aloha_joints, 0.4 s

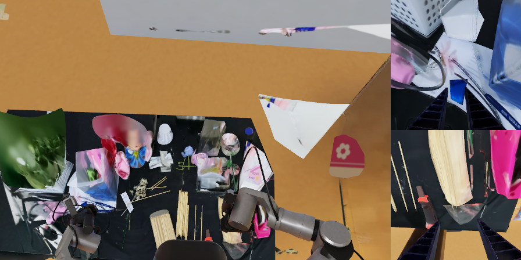R joints -63 -63 67 -119 -74 82 -19, 279 -186 132, 0 0 -100, 0 -100 0, 59. L joints 6 38 -5 -98 2 47 31, 376 462 24, 61 34 -71, 55 -83 8, 30. Camera 47 -34 1371, 48 1 -88, 4 -100 1
[0.099, 0.655, -0.090, -1.712, 0.042, 0.827, 0.537, 0.29, -1.102, -1.097, 1.166, -2.080, -1.296, 1.424, -0.327, 0.57]

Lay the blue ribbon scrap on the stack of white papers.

[0.093, 0.652, -0.092, -1.701, 0.039, 0.822, 0.538, 0.43, -1.102, -1.097, 1.166, -2.080, -1.296, 1.424, -0.327, 0.58]
